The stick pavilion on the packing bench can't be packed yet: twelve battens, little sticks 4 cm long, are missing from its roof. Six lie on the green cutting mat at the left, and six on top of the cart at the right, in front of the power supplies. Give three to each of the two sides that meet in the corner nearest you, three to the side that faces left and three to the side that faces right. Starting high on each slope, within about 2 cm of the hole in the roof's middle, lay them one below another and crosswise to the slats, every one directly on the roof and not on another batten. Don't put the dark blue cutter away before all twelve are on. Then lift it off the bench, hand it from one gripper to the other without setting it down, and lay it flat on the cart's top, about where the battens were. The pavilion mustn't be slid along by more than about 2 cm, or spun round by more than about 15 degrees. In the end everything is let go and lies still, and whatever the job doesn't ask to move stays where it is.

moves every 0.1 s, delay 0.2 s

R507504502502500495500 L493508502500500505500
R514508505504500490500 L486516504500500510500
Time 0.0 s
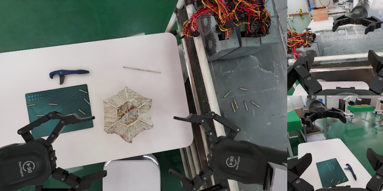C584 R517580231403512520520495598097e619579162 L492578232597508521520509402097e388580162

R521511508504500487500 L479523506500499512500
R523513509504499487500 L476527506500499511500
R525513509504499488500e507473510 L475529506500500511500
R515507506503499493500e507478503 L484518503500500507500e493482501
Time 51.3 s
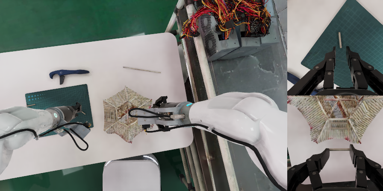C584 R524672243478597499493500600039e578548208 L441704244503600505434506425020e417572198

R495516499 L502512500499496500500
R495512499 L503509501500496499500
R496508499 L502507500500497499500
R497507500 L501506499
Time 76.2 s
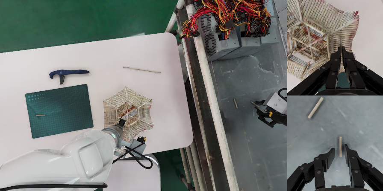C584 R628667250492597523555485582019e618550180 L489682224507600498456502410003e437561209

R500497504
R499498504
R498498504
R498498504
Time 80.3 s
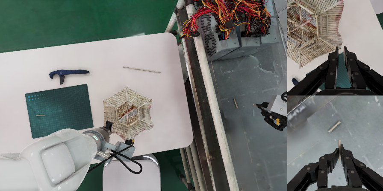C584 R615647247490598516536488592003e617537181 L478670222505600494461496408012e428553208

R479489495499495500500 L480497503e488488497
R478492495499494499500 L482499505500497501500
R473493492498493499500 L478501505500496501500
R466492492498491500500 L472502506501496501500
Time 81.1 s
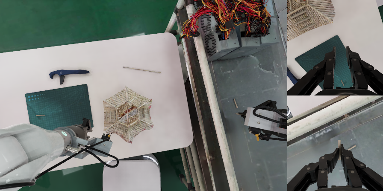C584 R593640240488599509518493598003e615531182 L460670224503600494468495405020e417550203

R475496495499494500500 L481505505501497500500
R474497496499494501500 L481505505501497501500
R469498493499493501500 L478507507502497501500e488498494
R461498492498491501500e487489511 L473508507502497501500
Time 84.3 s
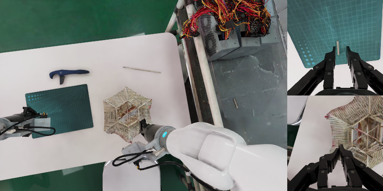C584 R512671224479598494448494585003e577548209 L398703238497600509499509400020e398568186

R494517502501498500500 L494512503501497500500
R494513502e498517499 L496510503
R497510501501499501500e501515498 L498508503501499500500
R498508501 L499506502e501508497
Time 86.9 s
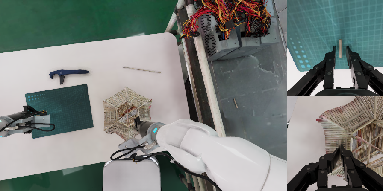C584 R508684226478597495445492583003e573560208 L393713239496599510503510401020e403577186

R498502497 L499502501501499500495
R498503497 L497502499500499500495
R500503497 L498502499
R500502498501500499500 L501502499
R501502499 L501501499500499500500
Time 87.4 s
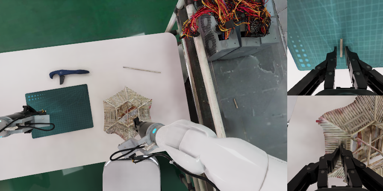C584 R508684225478597496445491583003e573561208 L392714239496599511504511401015e403577186

R500501499 L501502498
R500501500e501507498 L501503498
R501501499500500500514e501506498 L501502498499500500495
R501501498499501500506 L501502498499500500495
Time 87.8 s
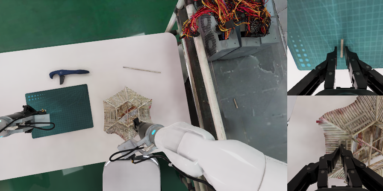C584 R508685225479598497445491583003e573561208 L392714239496599511506512401014e403577186

L501502499500500500495
L501502499500501500495
L501502499500501500495
L501502498
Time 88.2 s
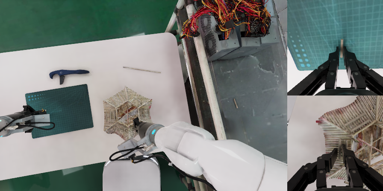C584 R508685225478598496446491584009e573562208 L392714239496599511505511401005e403578186

L501501498
L501501498
L501501498
R502493500 L503496498499500500509
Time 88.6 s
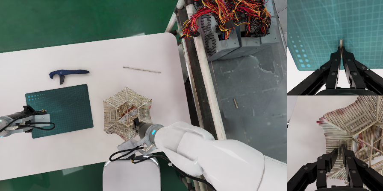C584 R508685224479598496446491584009e573562208 L392714239496599511505512401003e403577186

R503486499 L506490497
R507474498498505500500 L510479497499503501500
R510464497496509500500 L511472496499506501500
R515455498495514499500 L516466495499507501500
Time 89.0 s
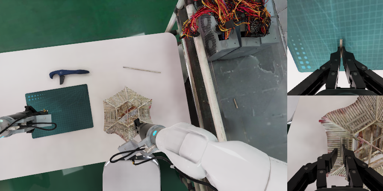C584 R509680223479598495448493585009e575558208 L396710238497599510505510401004e400574185

R519452498495517498500 L519464493499506501500
R525452501495518498511e522474494 L524464492499507502500
R529453502496519499511e524476491 L525466491498506502500
R534458504496520499508 L528468491498507501500
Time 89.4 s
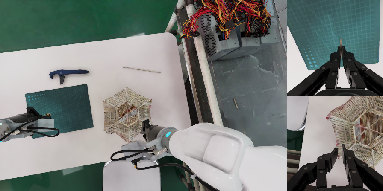C584 R516662223480598492468501595012e582547207 L405697236497600509496509400004e396565185

R537460506497519499500 L529470491498506501500
R536469508498518499500 L528476491497505501500
R534477508500515499500 L525480493497505501500
R531482507500514499500 L523483493497505500500
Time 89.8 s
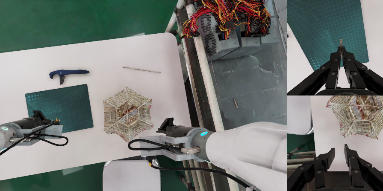C584 R530646225480598493494506600019e591538203 L418685233497600506488506401004e396558188

R532484508500514499500 L524485492497504500500
R534487509500514500500 L526485492496504500500
R535489510501514500500e519486483 L527486493496505500500
R535492510501514499500e518486483 L526487493497504499500e514498511
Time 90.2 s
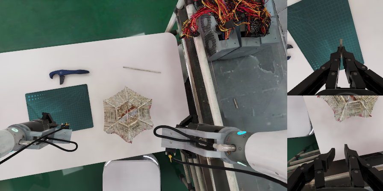C584 R542640228480598497512506599019e599534197 L428679230497600501482501402004e400555192

R535493512501514499500 L526488492497503499500e514498510
R534495511501514500500 L526488491496504499500
R535497511501514500500 L528489492497504499500
R537499512501514500500 L528490493497504500500
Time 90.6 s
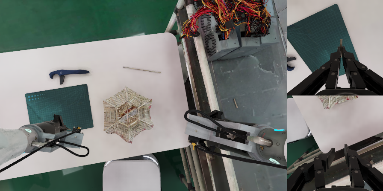C584 R555637233481598502531505595019e606531192 L439675227499600497477496403004e406554197

R536500511501514500500 L527490491497504500500
R536502511502514500500e512497485 L528491492498504499500
R537503512502515499500e511497486 L528492492498504499500
R535502512502515500500 L528492492498504499500e518489510
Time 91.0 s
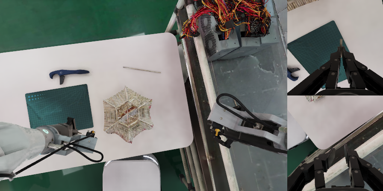C584 R569638238482598507548503588019e611531186 L450671224500600493472493404004e413552202

R534504512502514500500 L528493493499504499500e518488509
R536507512501514500500 L529495494499504498500
R535509510501513500500 L529496493499505498500
R534513510502514500500 L529498495500504499500
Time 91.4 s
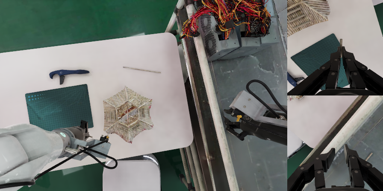C584 R582639243484598512564501577019e615532182 L462669221501600491466491406004e420549205

R534516509502515501500 L530500495500504499500
R533517508501514501500 L530502496500504498500
R530521507501514500500 L529507498501504498500
R526525508501514500500 L528512499502504498500
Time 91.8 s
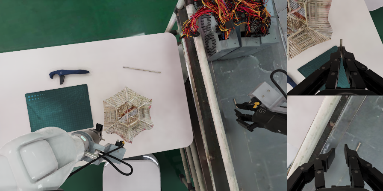C584 R595644248486597518578500563019e618535180 L474669219503599490461492408004e428550208

R525527506501513501500 L527514499503504498500
R519527504502512501500 L518515501503502498500
R512525501501511501500 L512515503
R508522500501508500500 L506514504502501500500
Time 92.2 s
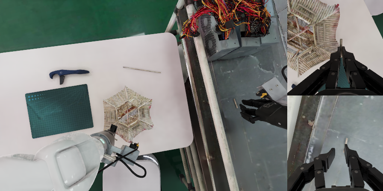C584 R604654252489597522588500547019e619539179 L485674219506600493456496410004e433554209

R506518501501507500500 L506511504
R505515500500505501500 L504509502502500500500
R504511499500504501500 L503506503
R502508500500503500500 L501505502
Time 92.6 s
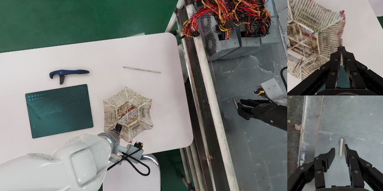C584 R607661252490597524592500538019e620543177 L487679220506600495456499410004e435557209

R500507500501502500500 L501505503
R501509499500502500500 L500506502501500500500e498509498
R501509498500503500500 L501506503e497510498
R501509499500503500500 L499506502501500500500
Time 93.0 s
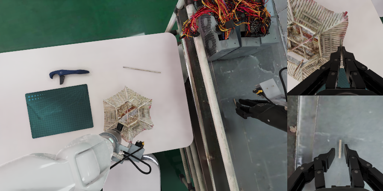C584 R607664253490596525594500535019e620544177 L488681220506600496456500410004e436559209

R500507499 L498503503
R501504498
R501502499
hold
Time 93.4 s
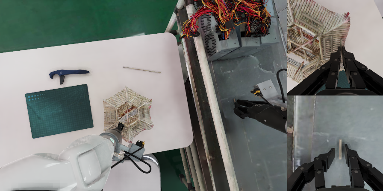C584 R607666253491596526594500533019e620545177 L488682221506600497456500410004e436561208

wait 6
R501502500500500500495 L500503500
R501505500500500500495 L500505500
R501504500500500500495 L500506498
R499503501 L501504498
R498502502 L501503498
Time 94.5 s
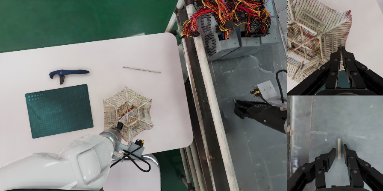C584 R608668252491596525595500532015e620546177 L488684221506600497456500410004e436561208

R498502501 L501502499
R498501500500499500495 L501502498500501500514
R498501499500499500495 L501501499500501500506e499505499
R499501499500499500495 L501501498
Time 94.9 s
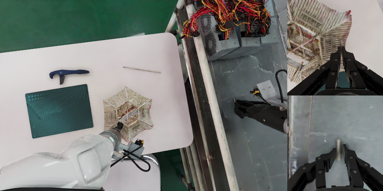C584 R608668253491596526595500532013e620546177 L487684221506600498456501410007e436562208

R500501499500499500495 L500500498
R500501499500500500495
hold
hold
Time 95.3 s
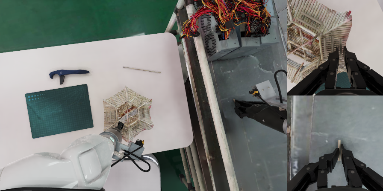C584 R607668253491596526594500533003e620546177 L488684221506600498455501411009e436563208

hold
hold
R500494499499497500509 L500495497
R500487499499495500500 L499489496499500500500
R495472501499489500500 L494478498498499500500
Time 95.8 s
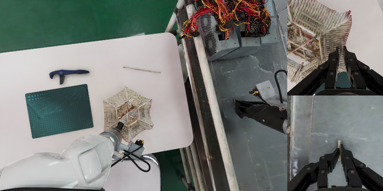C584 R608668252491596525594500535003e620545177 L488684221506600497455500411009e435562208

R490460503499483499500 L490470500497499501500
R480454499498482499500 L482467507499497503500
R471453496498481500500 L477468514501494504500
R466462494498482500500 L475477518502494503533
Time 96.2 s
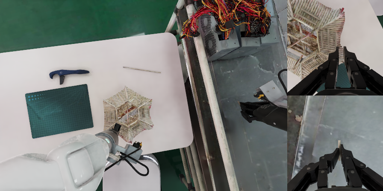C584 R605655250489597520585499553003e619541179 L484673221505600495457497410009e433556208

R467472493499485501500 L478486520503495502533
R468478492499486500500 L479491519503496502524
R468482491499487500500 L479493521504496502507e489486498
R464484492499486501500 L478496523505495501500e488487497
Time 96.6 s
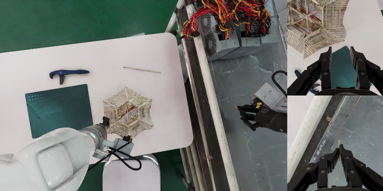C584 R593644245485598514571501570004e617535181 L475666228501600498463499407041e429550208

R465487491499486501500 L480497523505495501500
R464489491499486501500 L480499523505495501500
R463491490499486501500 L481500525506495501500
R464492490500486501500 L480501525506496501500
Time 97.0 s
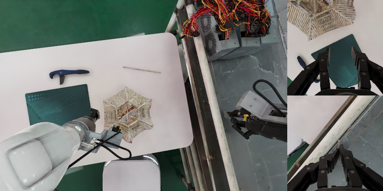C584 R581640240482598508557503582004e614532183 L466665236499600505469504405041e425547207

R463494489500486501500 L481502524506496500500
R463495489499486501500 L481503525506496500500
R463496490499486501500 L480504523505496500500
R463498489500486501500 L482505523506496500500
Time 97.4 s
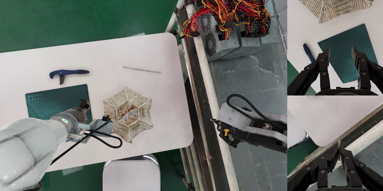C584 R567638235480598503540505591004e611531186 L458666246497599513475512404041e420547205

R462501488499485501500 L481506524506495500500
R463502489499486501500e484494514 L482506523506496500500
R463504489499486502500e484495514 L481507524506496500500
R464505490500486502500 L481509524507496500500
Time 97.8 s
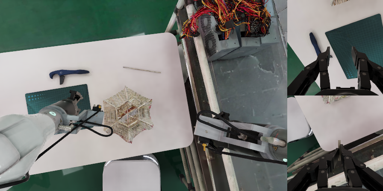C584 R554639229479598498522507597004e606530191 L450668255496598521480520404041e416549203

R464507490500486502500 L482509523506495500500
R465511490500486502500 L483511522506496500500
R464513491500486502500 L484512524507496499500
R466514492500486501500 L484513522506496499500
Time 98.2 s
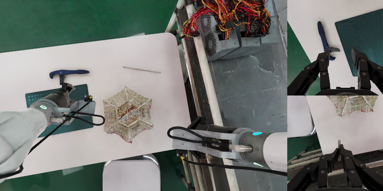C584 R541642225478597493503507600004e600530197 L443671264495596529486528405041e413553201

R467517493501486502500 L484514522506496499500
R468521495502486502500 L486516522507496499500
R471522495502486502500 L485517520506496500500
R472524496502486502500 L487519519506496500500
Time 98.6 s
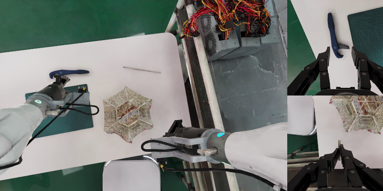C584 R529649222477597490484506599004e592535202 L436677273494593537492537407041e411558199

R474527498502487502500 L490521520506496499500
R476528499502487502500 L492522517506497499500
R479529499502487502500 L492522517506497499500e502525493
R481531500503487503500 L494525516506497498500
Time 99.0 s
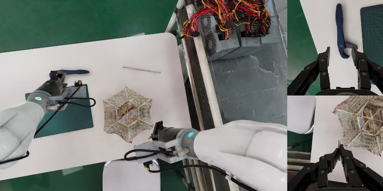C584 R520660220477597489465503594004e586543206 L430685280492589545498545410041e411566197

R483531501502488503500e486530504 L495525514506497498500
R490519501501493501500e490521502 L499515509504499499500
R491515501501496501500 L502511507503499499500
R491515502501496501500 L502511508504498499500
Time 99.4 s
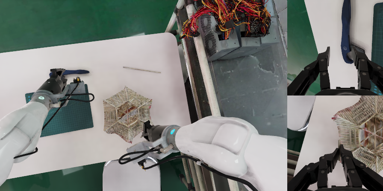C584 R514671220476596487451499587004e581552207 L427693285491586550501551414041e412574195

R492517502501496501500 L501513505504498499500
R492513502501497501500 L502511504503499499500
R494511501501498500500 L501508505
R496508501 L502506503502499500500
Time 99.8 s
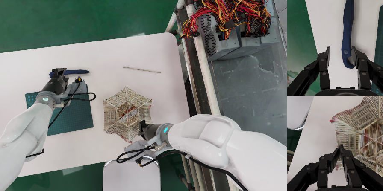C584 R512677221476596488447497585004e578557208 L427698287490583554504555417041e414579193

R496506502 L503504502
R497506502500499501500 L503506501
R497507502 L501505503
R496506501 L502506502
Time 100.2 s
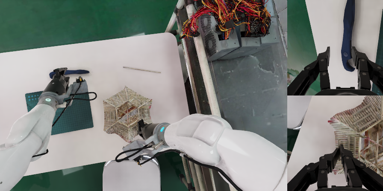C584 R511681221476596488446497584004e576559208 L427700289489582556505556418041e416581193

R494505501 L503505501
R496502501 L503503500
R498500501 L503502500
R498499502 L503501500
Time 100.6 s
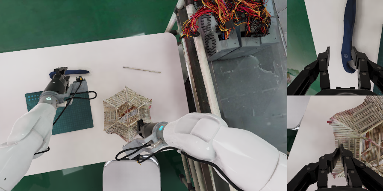C584 R510683221476596487446497584004e575561208 L426701289489582556505557418041e417582193

R498499502 L502501500
R498499501
R498499501
R498499501 L502500500
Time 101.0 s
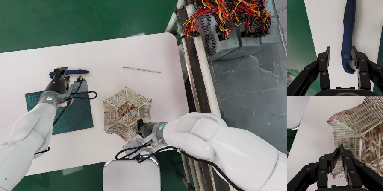C584 R511683221476596488446497584004e575562207 L427701289490582556505556418041e417582193

R498498501 L502500500
R498498501
R498498501e500504499
R498498501e500504499
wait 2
R498499501
hold
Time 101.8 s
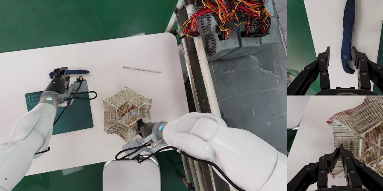C584 R510683221475596488446497584004e575563207 L427701289490582556505556418041e417582193

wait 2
R499502500
R499504500
R499504500
R499503500
R499503500
R500502500
R500501500501499500514
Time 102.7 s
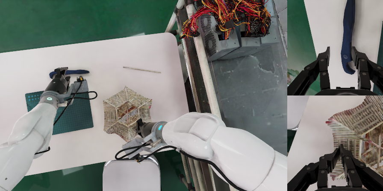C584 R510685221475596488446497584004e575563207 L427701289490582556505556418041e417582193

R500501500501499500506
hold
hold
hold
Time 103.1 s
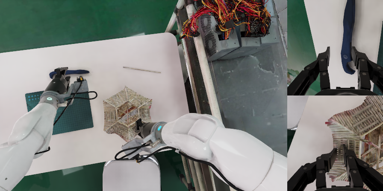C584 R510685221475596488445496584010e575564207 L427701289490582556505556418041e417583193

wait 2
R500494500 L499507501
R500489500 L499513502
R501478500 L498519502
R501472500 L499518503500501499500
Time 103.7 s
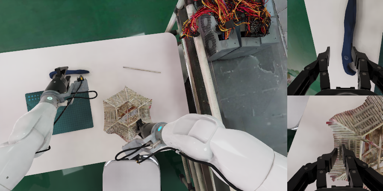C584 R510683221475596488445496583010e576562207 L427703290490582556505557418041e419584193

R500478501 L500512502
R500483501 L499508502
R501484498e503495500 L499506502
R500483500e503495500 L499506501
